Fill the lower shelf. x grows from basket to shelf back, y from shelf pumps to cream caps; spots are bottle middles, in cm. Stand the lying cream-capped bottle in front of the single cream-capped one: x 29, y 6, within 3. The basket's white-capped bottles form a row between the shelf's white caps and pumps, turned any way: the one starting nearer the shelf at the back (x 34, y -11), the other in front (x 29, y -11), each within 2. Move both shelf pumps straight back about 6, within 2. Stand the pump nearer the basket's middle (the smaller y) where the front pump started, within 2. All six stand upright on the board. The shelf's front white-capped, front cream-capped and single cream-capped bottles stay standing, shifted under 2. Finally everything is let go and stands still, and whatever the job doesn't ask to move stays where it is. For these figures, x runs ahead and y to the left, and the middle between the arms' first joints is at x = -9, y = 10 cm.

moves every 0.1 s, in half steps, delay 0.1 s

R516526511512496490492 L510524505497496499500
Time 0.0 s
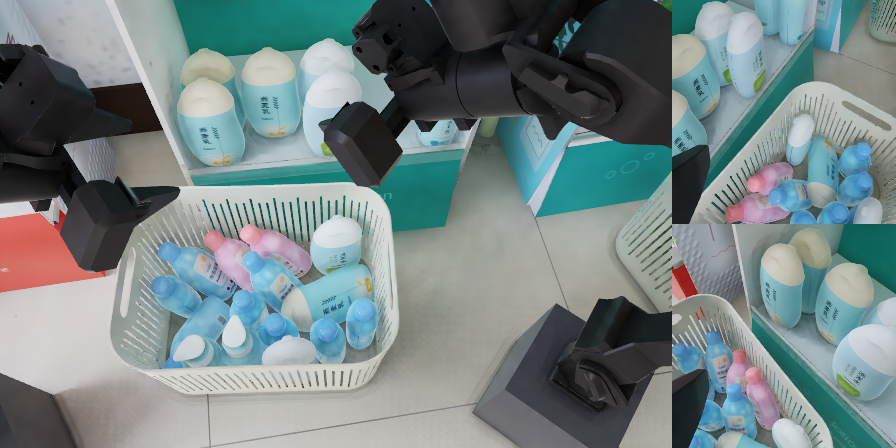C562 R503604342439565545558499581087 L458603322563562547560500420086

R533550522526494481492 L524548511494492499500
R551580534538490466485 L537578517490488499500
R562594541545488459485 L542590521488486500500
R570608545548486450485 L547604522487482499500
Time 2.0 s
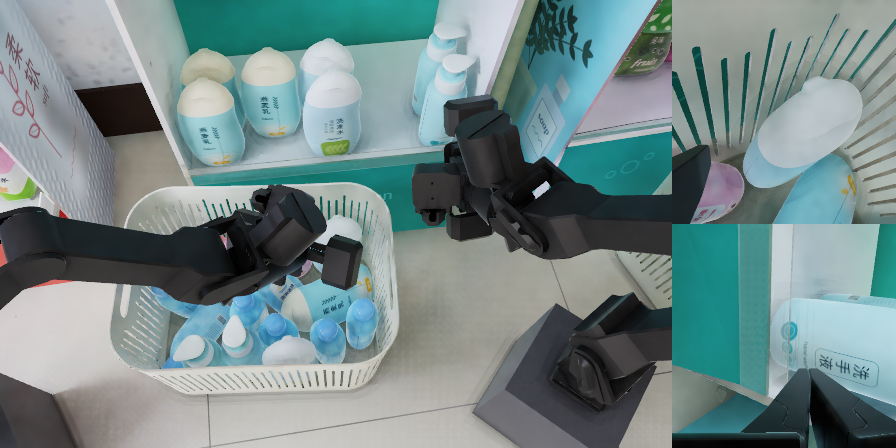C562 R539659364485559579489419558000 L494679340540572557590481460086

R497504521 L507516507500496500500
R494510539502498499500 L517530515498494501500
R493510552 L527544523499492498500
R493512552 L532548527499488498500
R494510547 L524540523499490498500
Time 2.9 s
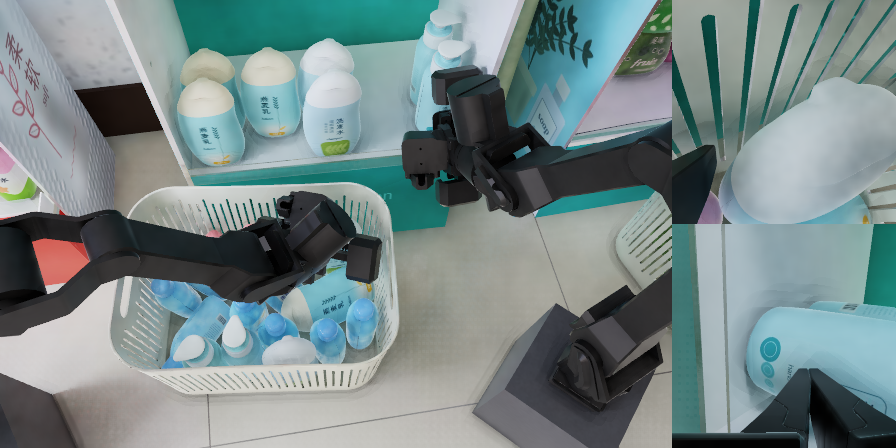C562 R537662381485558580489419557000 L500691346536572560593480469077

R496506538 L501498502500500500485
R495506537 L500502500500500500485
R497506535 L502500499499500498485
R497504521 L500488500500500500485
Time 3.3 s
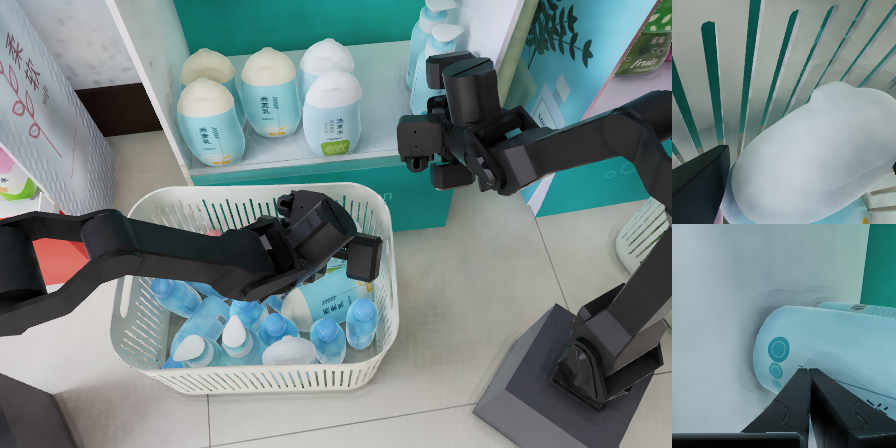C562 R536664388485558580489419557000 L500691346535572560593480469068

R500502507 L500474500500500500492
R490494485501498502500 L494460499503502501492
R480484470502494506500 L492450495506502501492
R473472446498492516500 L493442490505504504490
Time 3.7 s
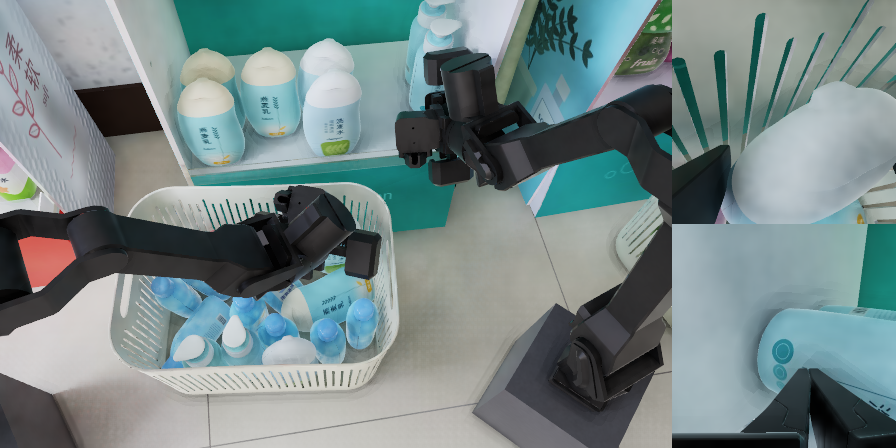C562 R534662386482558580489418557000 L499686345535572560593481468068

R470462431495490522500 L494434487503506505490
R470454410492492539512 L498414482498512501490
R474448398490494551512 L501400480494516502490
R481442389483498573540 L510382486492528498490
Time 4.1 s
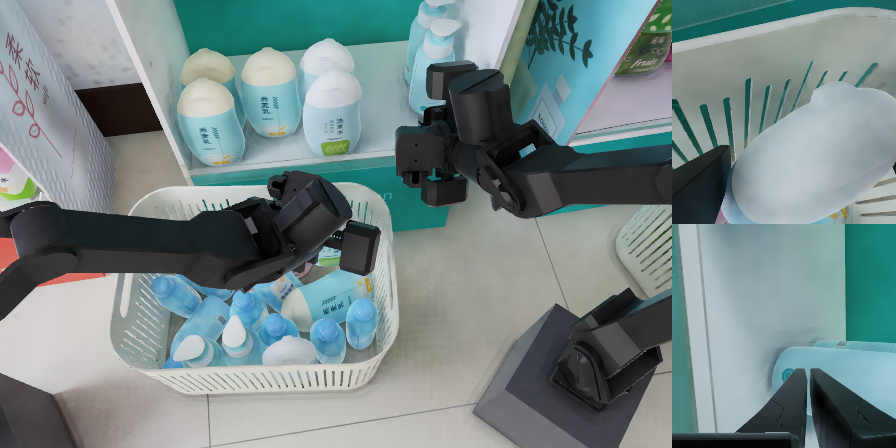C562 R529654372468555577502419559009 L498673342536573558591484463068

R483440385476498585540 L514368496492536498490
R488440386466498588540 L522362500496550493490
R490438388459496588523 L526362500497558492490
R492442398456492579506 L534378497503558486490
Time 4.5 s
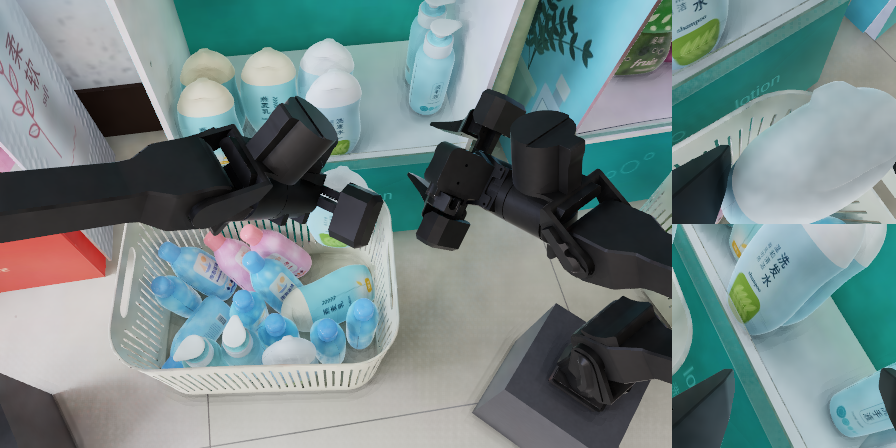C562 R526640348436539567547451573067 L502645341554575538574479436068

R490446407456488569500 L537392495505554482490
R491456427466486551500 L533424493506544484490
R492466443470488538500 L530440495507534486490
R496482472484494520500 L516470499506518491490
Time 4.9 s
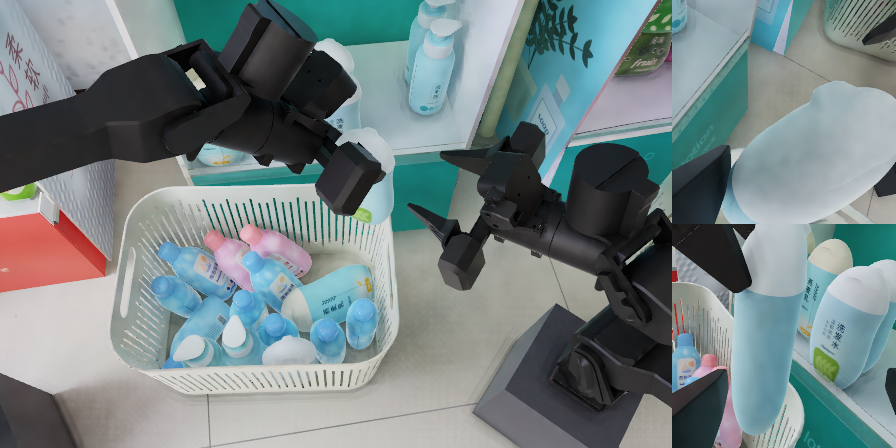C562 R525631333419526553553492585070 L508629341571567521548475416068

R498494489494498506500 L506488498502506496490
L500496500
L500494500
L500494500
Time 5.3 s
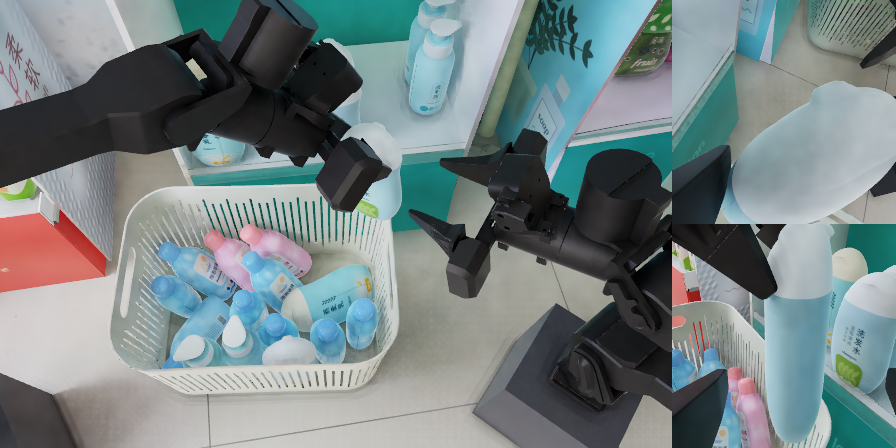C562 R524630331418525552552496585070 L509628341572566519545476414068

L500494500
L500496500
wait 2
R485506507
R469510515
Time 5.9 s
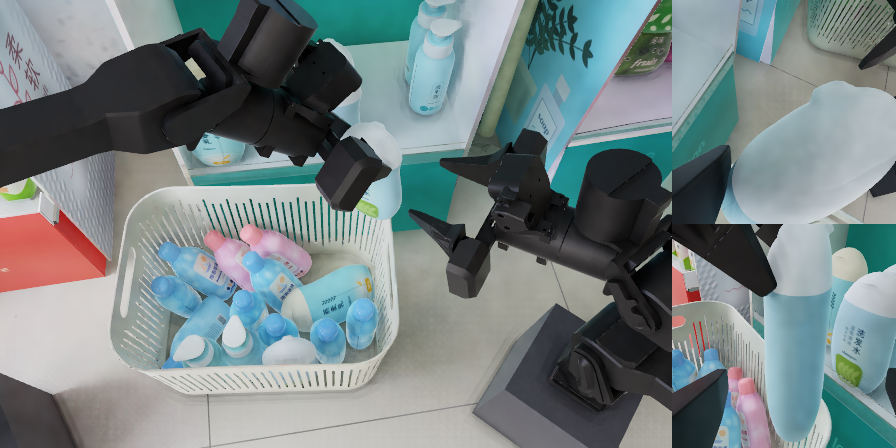C562 R524629331418524552552495585070 L509628341572566519545476414067

R457516525498500501500
R450518530497502502500
R459516524
R470512517498502501500
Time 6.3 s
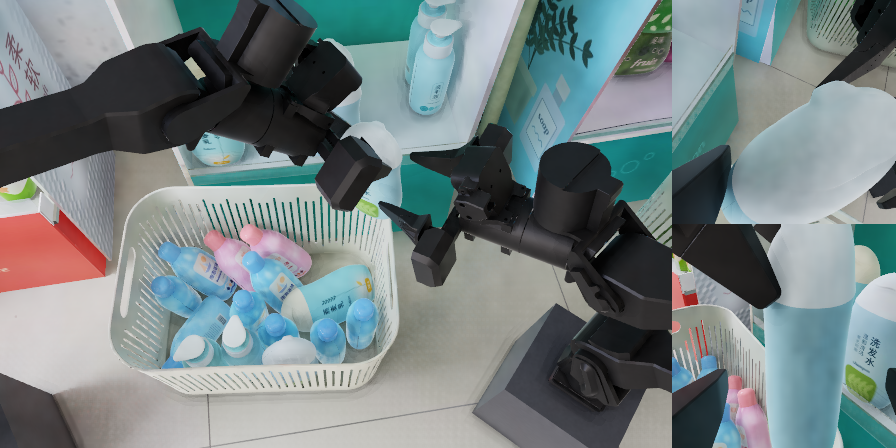C562 R516633336418525552553497585070 L509627341572566519545476414067

R487508509500502500492
R495502503500502500492
R499500503500500500485
R500500500500500500485
